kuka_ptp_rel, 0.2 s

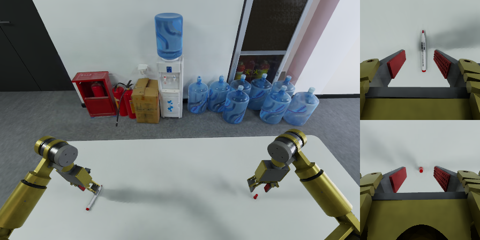R joints -76 85 -122 106 13 -115 -144, 412 -358 76, 1 0 -100, -1 -100 0, 58. L joints -99 -84 112 -108 -8 111 -9, 417 407 58, 6 -1 -100, -28 -96 -1, 59. Torso joints 322. Base. Camera 60 1 827, 73 -1 -68, 0 -100 0

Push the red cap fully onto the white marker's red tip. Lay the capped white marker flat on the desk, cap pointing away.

R: PTP_REL {A1 -0.83, A2 -0.24, A3 -0.07, A4 0.00, A5 0.00, A6 0.87, A7 0.00}
R: GRIP(60.1)
L: PTP_REL {A1 1.35, A2 -0.09, A3 -0.14, A4 -0.50, A5 0.48, A6 -1.56, A7 -0.26}
L: GRIP(60.0)
